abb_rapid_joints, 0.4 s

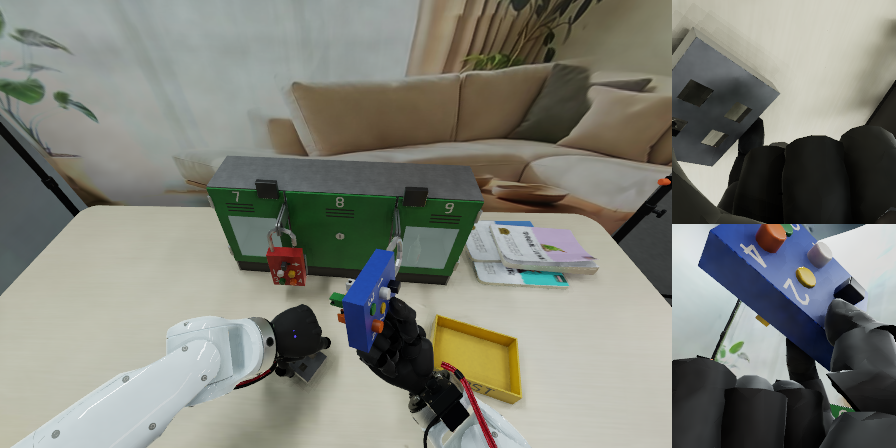R joints -92 -52 45 -97 101 -11 36, 366 -66 275, 40 3 91, -40 -89 21, 21, tips -4 -137 189, -4 -166 188, -20 -127 109, -5 -129 101, 11 -124 92. L joints 74 -55 -43 -98 89 -26 -18, 400 70 26, -4 0 -100, 81 -59 -3, 54, tips -38 100 193, -36 166 190, -34 122 110, -15 126 105, -3 128 97. Camera 161 -12 613, 71 1 -70, 0 -100 -1
T_ROB_R: MoveAbsJ [-92.0,-52.1,45.4,-97.0,101.0,-11.3,36.4], vmax, fine, tool0;
T_ROB_R: g_MoveTo 21.2;
T_ROB_R: Set_thumb [-3.6,-137.3,188.7];
T_ROB_R: Set_index [-3.5,-165.7,188.4];
T_ROB_R: Set_middle [-19.8,-126.9,109.2];
T_ROB_R: Set_ring [-4.9,-128.9,101.0];
T_ROB_R: Set_little [11.0,-124.3,92.3];
T_ROB_L: MoveAbsJ [73.8,-55.1,-42.7,-98.4,89.0,-25.9,-18.4], vmax, fine, tool0;
T_ROB_L: g_MoveTo 54.3;
T_ROB_L: Set_thumb [-37.9,100.2,193.5];
T_ROB_L: Set_index [-35.7,165.8,190.5];
T_ROB_L: Set_middle [-33.5,122.3,109.9];
T_ROB_L: Set_ring [-14.7,126.0,104.5];
T_ROB_L: Set_little [-2.8,128.1,97.1];

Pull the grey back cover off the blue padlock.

T_ROB_R: g_MoveTo 0.0;
T_ROB_R: Set_thumb [-4.1,-137.6,188.8];
T_ROB_L: MoveAbsJ [73.9,-55.5,-42.3,-97.7,89.6,-25.5,-18.0], vmax, fine, tool0;
T_ROB_L: g_MoveTo 76.4;
T_ROB_L: Set_thumb [-49.7,88.3,192.2];
T_ROB_L: Set_index [-44.0,174.0,193.2];
